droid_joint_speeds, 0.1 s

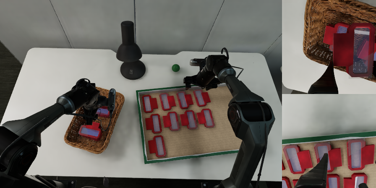R joints 5 124 -96 1 60 2, 454 -270 100, 8 5 -100, 1 -100 -5, 89. L joints -27 98 -63 16 53 52, 318 200 145, 19 14 -97, -98 0 -19, 70. Camera 0 0 889, 46 0 -89, 2 -100 1

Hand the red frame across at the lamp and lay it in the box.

[0.46, -0.40, 0.42, 0.28, -0.52, 1.19, 0.11, -0.74, 0.14, -0.18, 1.08, -0.32, -2.02, 0.41]
